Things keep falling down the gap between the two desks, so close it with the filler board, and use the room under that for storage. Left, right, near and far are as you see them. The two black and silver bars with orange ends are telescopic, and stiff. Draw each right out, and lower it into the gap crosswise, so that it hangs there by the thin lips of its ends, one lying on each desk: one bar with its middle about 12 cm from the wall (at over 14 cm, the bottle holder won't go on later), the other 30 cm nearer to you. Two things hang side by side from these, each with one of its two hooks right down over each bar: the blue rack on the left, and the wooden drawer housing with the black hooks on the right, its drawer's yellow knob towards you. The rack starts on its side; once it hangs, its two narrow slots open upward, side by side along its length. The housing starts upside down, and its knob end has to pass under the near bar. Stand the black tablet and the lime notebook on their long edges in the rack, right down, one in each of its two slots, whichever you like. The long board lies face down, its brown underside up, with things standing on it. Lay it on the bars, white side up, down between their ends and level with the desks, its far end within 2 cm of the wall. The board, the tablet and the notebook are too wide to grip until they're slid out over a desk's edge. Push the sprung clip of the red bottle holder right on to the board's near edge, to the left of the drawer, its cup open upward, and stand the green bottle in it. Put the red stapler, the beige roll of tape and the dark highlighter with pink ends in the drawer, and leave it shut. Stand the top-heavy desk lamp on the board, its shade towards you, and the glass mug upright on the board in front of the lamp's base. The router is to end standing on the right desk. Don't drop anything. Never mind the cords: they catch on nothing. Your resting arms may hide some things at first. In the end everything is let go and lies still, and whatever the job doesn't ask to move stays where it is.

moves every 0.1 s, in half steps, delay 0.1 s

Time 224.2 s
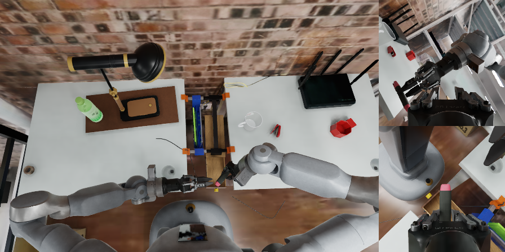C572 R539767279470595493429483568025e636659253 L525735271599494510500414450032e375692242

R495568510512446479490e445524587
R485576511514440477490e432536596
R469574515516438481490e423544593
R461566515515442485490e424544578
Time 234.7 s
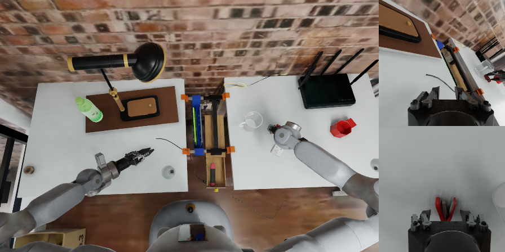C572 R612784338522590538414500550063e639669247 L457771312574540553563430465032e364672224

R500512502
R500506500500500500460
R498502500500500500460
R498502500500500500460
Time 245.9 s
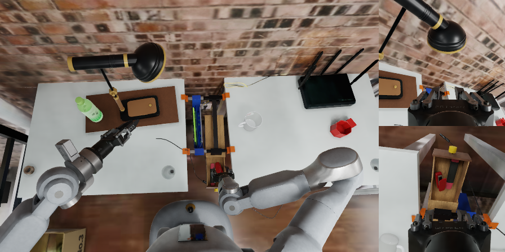C572 R537777290497586550401503489050e619676275 L455687318548545575579441485032e364657189

hold
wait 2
L506498503e498500506
L513494515504500502500e494498525
L525490532510500501500e492498547
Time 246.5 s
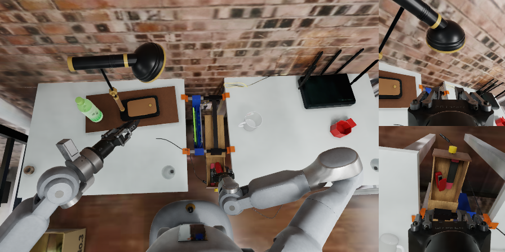C572 R537777290497586550401503489050e619676275 L456687319548545575579441484032e364657191

L538484545512500499500e490504571
L553476554514500495500e489516591
L561464561517498489500e494534603
L565454563518496480500e503552606
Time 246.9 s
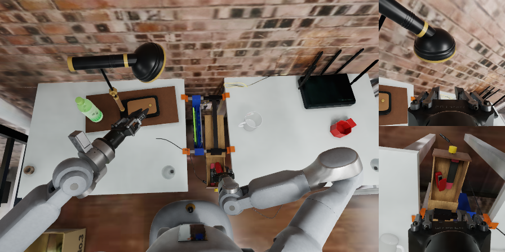C572 R537777290497586550401503489050e619676275 L465682329549536579578441478032e362661206

L561448563518490470500e512576603
L544440567515484459500e524608594
L515446561510480451500e536624571
L475454562506470445500e546630544
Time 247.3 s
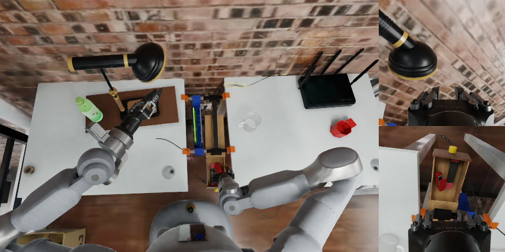C572 R537777290497586550401503489050e619676275 L477670342548514587565427476032e366677225

L441476559499464444500e554634522
L408500554495462444500e558628497
L385524545492460447500e558616477
L376546532488460453500e558600467
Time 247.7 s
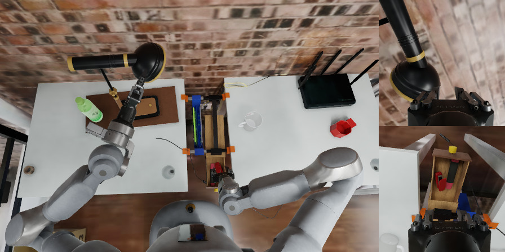C572 R537777290497586550401503489050e619676275 L463665354526499597535407489032e376703229

L387554519489464463500e551580464
L408550509490472473500e540556469
L444534503493482483500e522532478
L476514500498492494500e509512491
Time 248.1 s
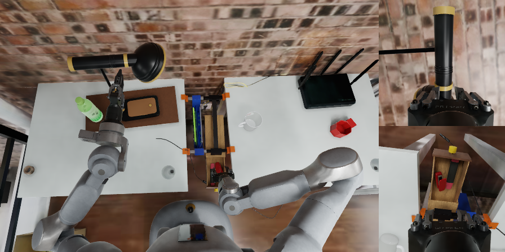C572 R537777290497586550401503489050e619676275 L443673358503502600512401502032e385718223

L496506500
hold
hold
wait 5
L498498500500500500540
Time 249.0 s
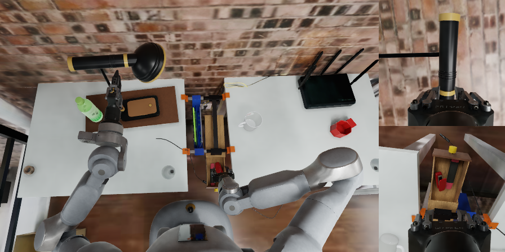C572 R537777290497586550401503489050e619676275 L441675358501503600511401502032e387720222

L496496500502500500540
L496496500502500500540e512512499
L498502500500500500523e512512501
L498500500498500498511
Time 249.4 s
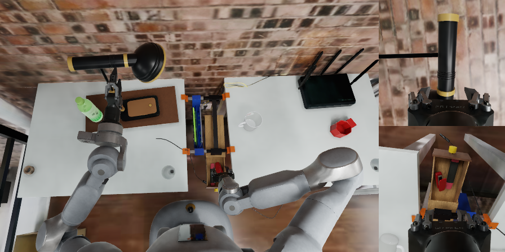C572 R537777290497586550401503489050e619676275 L441674358501502600511401501077e387721222

hold
L498496530
L498500554
L498504548
